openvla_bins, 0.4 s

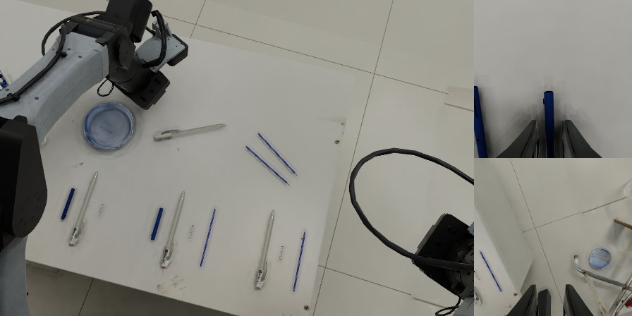R 256 120 576, 15 10 98, 81 56 -18, 20. L -156 -123 882, 16 15 98, 74 63 -22, 19. Camera 812, 0 -32 -95

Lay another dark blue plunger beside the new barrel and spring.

128 128 128 128 128 128 52 127 127 128 128 129 127 38
